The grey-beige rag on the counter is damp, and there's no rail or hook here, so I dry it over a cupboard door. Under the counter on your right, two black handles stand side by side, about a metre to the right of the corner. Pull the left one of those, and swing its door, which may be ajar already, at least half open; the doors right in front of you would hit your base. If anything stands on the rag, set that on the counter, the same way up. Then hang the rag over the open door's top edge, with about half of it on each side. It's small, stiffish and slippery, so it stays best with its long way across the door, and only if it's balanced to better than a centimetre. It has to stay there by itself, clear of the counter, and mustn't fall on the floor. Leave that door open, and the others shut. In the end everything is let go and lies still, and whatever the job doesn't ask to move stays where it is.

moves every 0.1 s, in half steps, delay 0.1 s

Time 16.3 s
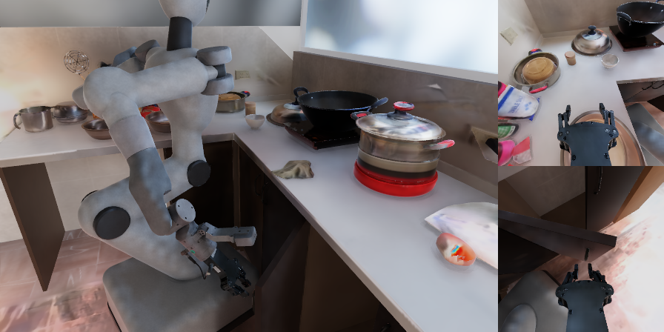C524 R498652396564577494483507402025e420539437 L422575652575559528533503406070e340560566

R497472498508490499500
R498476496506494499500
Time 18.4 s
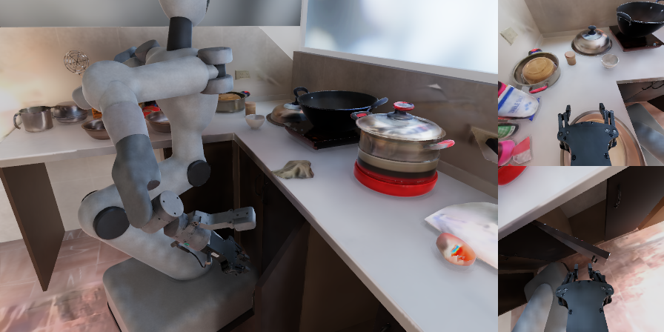C524 R498632397565572525506528404025e422534434 L422575652575559528533503406070e340560566

R505472506496494502500e484504518
R505472506496494502500e481514521
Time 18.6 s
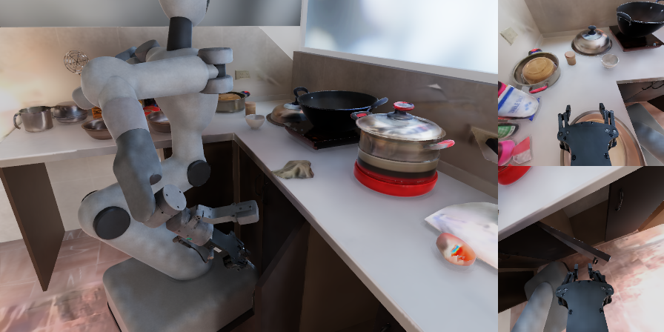C524 R499629397564573526509526404025e421532435 L422575652575559528533503406070e340560566

R510480503
R510482507497496500500
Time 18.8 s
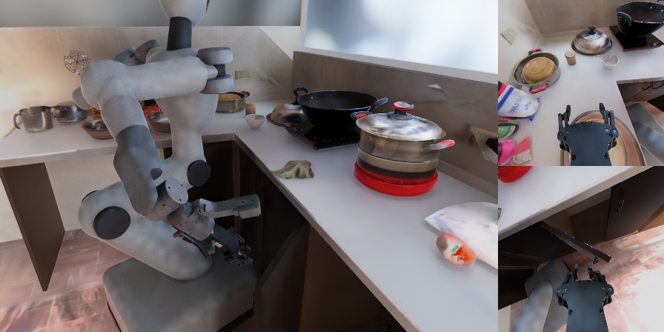C524 R500626398563573526510525404025e420533437 L422575652575559528533503406070e340560566

R509480512499494502500
R509476512496492502500e488512516
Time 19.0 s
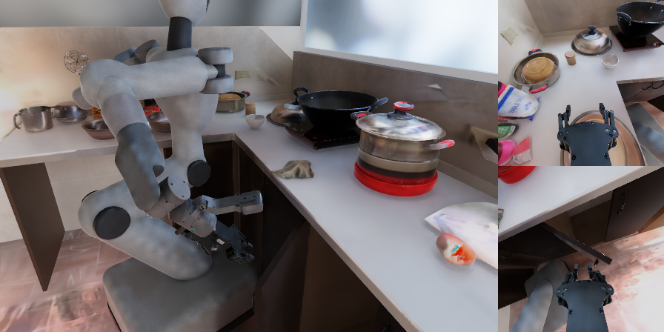C524 R501624399563573526511525404025e419533437 L422575652575559528533503406070e340560566

R510476510496494502500e485520519
R519474512497496498500
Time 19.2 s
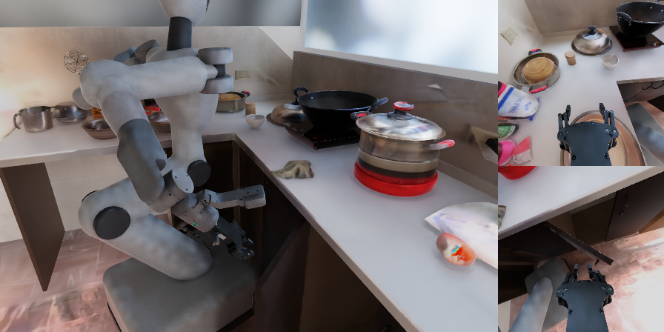C524 R501622400560575527514524404025e418533438 L422575652575559528533503406070e340560566

R513476513497494500500
R509478512496494502500
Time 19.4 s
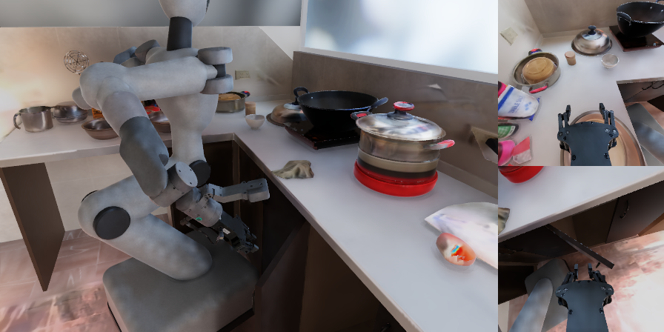C524 R503619401561575528516523404025e418533439 L422575652575559528533503406070e340560566

R508478509496494502500e492516514
R510482513496490502500e493526512
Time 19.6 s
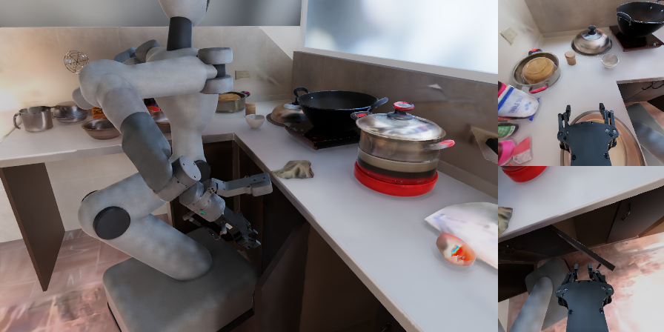C524 R503617403558577528518521404025e417534440 L422575652575559528533503406070e340560566

R521482519497490498500
R520486520497488498500
